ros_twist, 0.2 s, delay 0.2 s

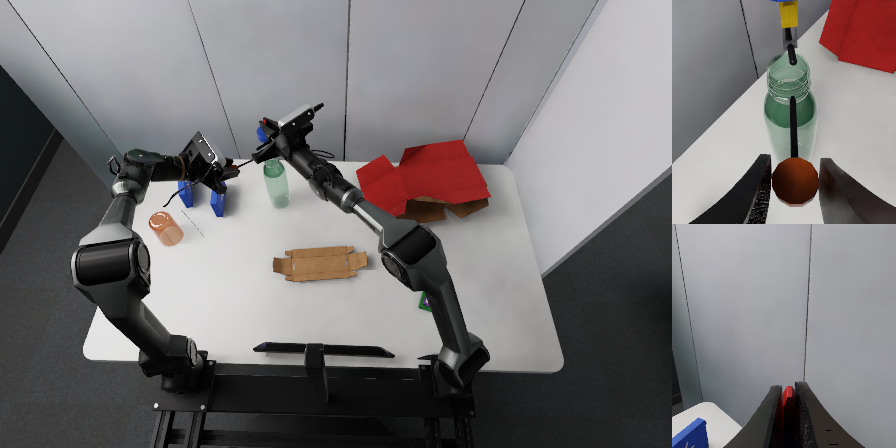R 509 138 329, 74 67 2, 67 -74 0, 5. L 440 231 247, 51 -63 -59, -78 -63 -1, 24. Camera -158 -40 978, 51 1 -86, 2 -100 0

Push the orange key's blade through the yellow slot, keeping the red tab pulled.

right_twist: {linear: {x: 0.000, y: 0.000, z: 0.000}, angular: {x: 0.00, y: 0.00, z: 0.00}}
right_gripper: {position: 0.000}
left_twist: {linear: {x: 0.001, y: -0.004, z: -0.008}, angular: {x: 0.00, y: 0.00, z: 0.00}}
left_gripper: {position: 0.000}
